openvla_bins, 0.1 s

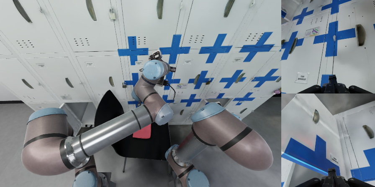R 626 158 961, 25 -1 97, -94 -25 24, 0. L 166 -161 704, 40 -23 89, -91 -21 35, 0. Camera 982, -2 -68 -73

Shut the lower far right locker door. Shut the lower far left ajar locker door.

128 127 128 129 128 129 1 128 128 128 128 128 128 0
